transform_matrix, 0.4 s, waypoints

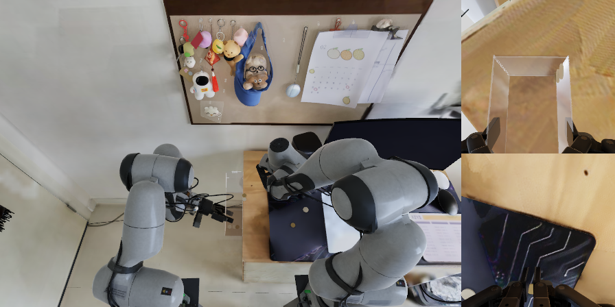R 446 -193 53, 3 -16 -99, 97 26 -1, 10. L 351 40 -73, -30 -91 -29, 69 1 -72, 81. Camera -116 24 1159, 56 1 -83, -2 -100 -3
right matrix: -0.254 0.967 0.033 0.446 0.954 0.256 -0.155 -0.193 -0.158 -0.008 -0.987 0.053; gripper: 0.010
left matrix: -0.660 0.690 -0.296 0.351 0.416 0.009 -0.909 0.040 -0.625 -0.724 -0.293 -0.073; gripper: 0.081

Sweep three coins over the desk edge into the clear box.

right matrix: -0.335 0.940 0.056 0.451 0.926 0.340 -0.163 -0.237 -0.172 -0.003 -0.985 0.049
left matrix: -0.660 0.690 -0.296 0.351 0.416 0.007 -0.909 0.040 -0.625 -0.724 -0.292 -0.073; gripper: 0.042
